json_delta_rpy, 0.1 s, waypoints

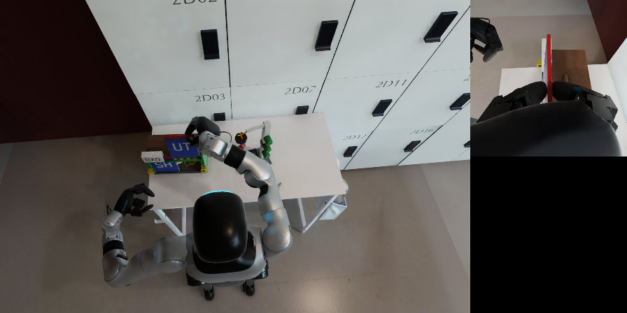R 379 108 271, 6 76 -65, 100 -5 2, 4, tips -13 81 123, -13 93 121, -50 44 58. L 212 259 138, -2 -99 -14, 100 -3 2, 28, tips 9 65 123, 11 100 129, 46 41 54. Camera -126 -34 1085, 46 -1 -89, -7 -100 -2

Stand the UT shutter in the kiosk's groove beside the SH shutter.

{"right": {"position": {"x": -2.2, "y": -3.3, "z": 6.4}, "rotation": {"roll": 4.1, "pitch": -4.1, "yaw": -0.2}, "grip": 0.00, "index": {"index_x": -0.3, "index_y": 0.9, "index_z": 0.3}, "middle": {"middle_x": 0.0, "middle_y": 0.0, "middle_z": -0.1}}, "left": {"position": {"x": 0.3, "y": 0.4, "z": 0.5}, "rotation": {"roll": -0.7, "pitch": -0.2, "yaw": 0.3}, "grip": 0.36, "thumb": {"thumb_x": -0.3, "thumb_y": 1.1, "thumb_z": -0.2}, "index": {"index_x": -0.3, "index_y": -1.1, "index_z": -0.3}}}
